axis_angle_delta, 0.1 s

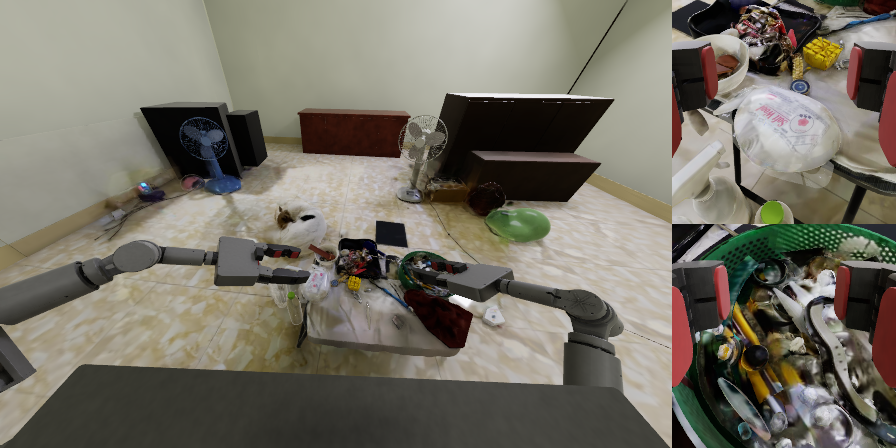R 685 -387 83, 70 36 -62, 45 -89 0, 95. L 615 155 173, 37 -79 -50, -92 -40 -4, 106. Base. Camera 133 3 760, 79 2 -62, 3 -100 1

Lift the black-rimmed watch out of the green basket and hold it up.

right position: 0.1 0.0 0.2; rotation: 0.30 -0.75 -0.59 0.1; gripper: 10.6
left position: 0.0 0.0 0.0
